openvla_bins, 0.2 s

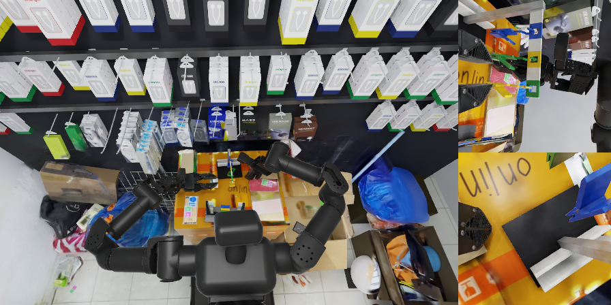R 105 131 1357, -29 34 89, 42 -79 44, 0. L -71 141 1209, 95 -3 32, 19 86 -47, 30. Camera 1275, 0 -48 -88

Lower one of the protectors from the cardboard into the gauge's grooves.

129 129 128 128 128 128 0 128 128 128 128 128 128 73
